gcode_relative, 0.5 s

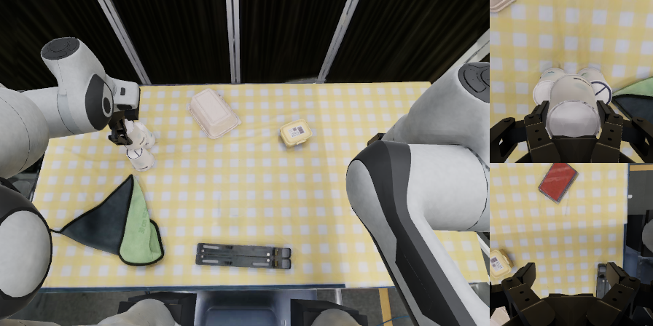R 332 -254 315, -1 -1 -100, -100 0 1, 85. L 520 353 141, 0 0 -100, -99 -12 0, 57. Camera 143 -7 879, 37 2 -93, 5 -100 0

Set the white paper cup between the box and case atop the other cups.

T1 G91 G1 X76.6 Y21.0 Z-63.9 A0.0 B-0.1 C6.5 S84.9
T2 G91 G1 X-0.3 Y0.3 Z6.6 A0.0 B0.0 C0.0 S85.0
